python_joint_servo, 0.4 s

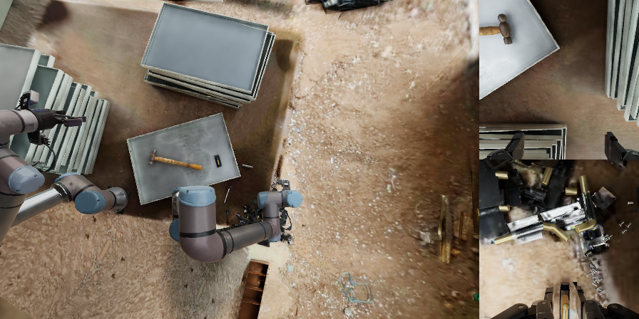R joints 18 -69 114 -135 -90 -53, 296 -702 19, 0 0 -100, 30 95 0, 28. L joints 71 -125 112 -102 -82 -15, 376 295 410, 45 -1 -89, 2 100 0, 88. Camera 283 -453 1211, 13 4 -99, 28 -96 0
right.servo_j([0.321, -1.197, 1.986, -2.354, -1.575, -0.925])
right.gripper.move(0.028)
left.servo_j([1.242, -2.187, 1.949, -1.774, -1.431, -0.261])
left.gripper.move(0.088)

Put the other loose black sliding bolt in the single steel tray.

right.servo_j([0.320, -1.189, 1.988, -2.363, -1.575, -0.926])
